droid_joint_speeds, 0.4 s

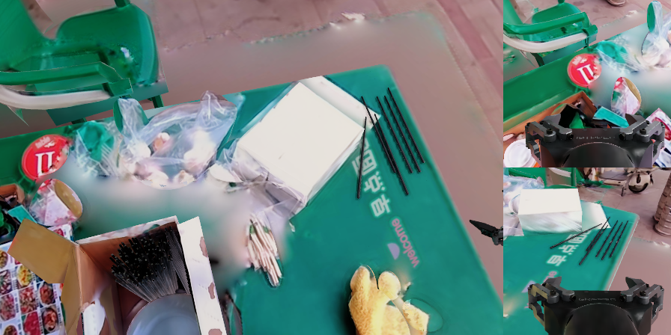R joints -96 46 65 104 21 -31 -49, 425 -454 138, 72 31 -62, 42 -91 4, 102. L joints 5 -43 -11 -24 15 23 76, 666 567 158, 49 -31 -81, -50 -87 3, 102. Camera 163 106 1020, 46 -11 -88, -23 -97 0

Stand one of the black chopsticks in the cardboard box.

[0.41, -0.15, -0.59, 0.00, -0.57, 0.32, 0.06, 0.00, 0.00, 0.00, 0.00, 0.00, 0.00, 0.00, 0.00, 0.00]
